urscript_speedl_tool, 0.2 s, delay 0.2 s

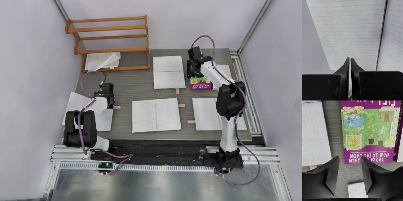R 231 857 630, 11 85 52, 99 -9 -6, 39. L -409 855 416, -80 54 25, 54 84 -8, 0. Camera 949, -4 88 47, 100 5 0

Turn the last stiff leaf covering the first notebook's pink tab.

speedl(in_tool([0.000, 0.000, 0.000, 0.00, 0.00, 0.00]), a=5) # right
rq_move(146) # right
speedl(in_tool([0.054, 0.208, -0.135, -0.38, 0.07, -0.11]), a=5) # left
rq_move(255) # left
